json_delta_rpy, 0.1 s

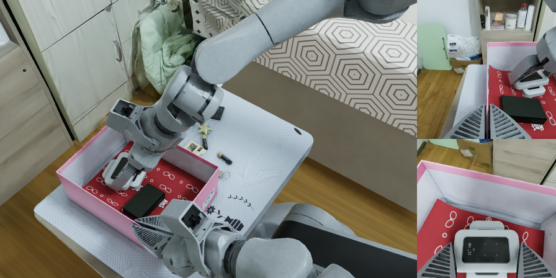R 644 150 51, 48 16 -86, 32 -95 0, 89. L 497 249 101, 85 6 -52, 7 -100 0, 4. Camera 191 442 787, 37 -50 -78, -80 -60 0

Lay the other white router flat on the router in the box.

{"right": {"position": {"x": -0.1, "y": 0.7, "z": 0.7}, "rotation": {"roll": 0.1, "pitch": 0.0, "yaw": 0.0}, "grip": 0.41}, "left": {"grip": 0.00}}
